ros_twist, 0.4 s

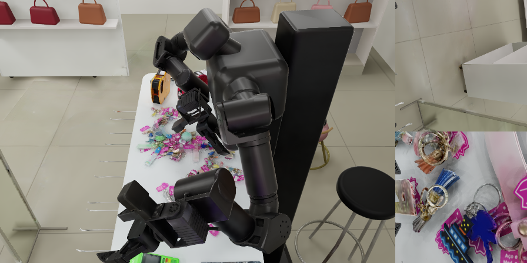R -17 -35 35, -59 21 -78, -34 -94 0, 49. L 377 443 239, 76 -31 -58, -38 -93 0, 103. Camera 221 929 989, -9 -75 -66, -99 12 1

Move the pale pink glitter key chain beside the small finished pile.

right_twist: {linear: {x: 0.102, y: 0.010, z: 0.083}, angular: {x: -0.08, y: -0.20, z: 0.00}}
right_gripper: {position: 0.074}
left_twist: {linear: {x: 0.000, y: 0.000, z: 0.000}, angular: {x: 0.00, y: 0.00, z: 0.00}}
left_gripper: {position: 0.103}
